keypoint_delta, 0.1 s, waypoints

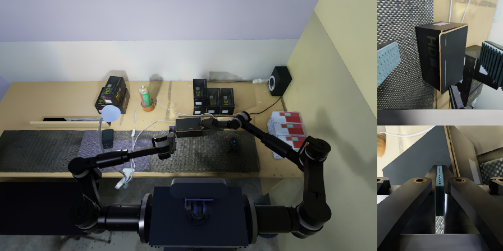R 61 1173 736, -48 74 47, 78 61 -15, 0. L -107 1118 623, 6 71 70, -1 -70 71, 82. Camera 1300, -1 85 53, 100 2 0

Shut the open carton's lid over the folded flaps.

R501489499468474507530523495 L501500500498497503499503497
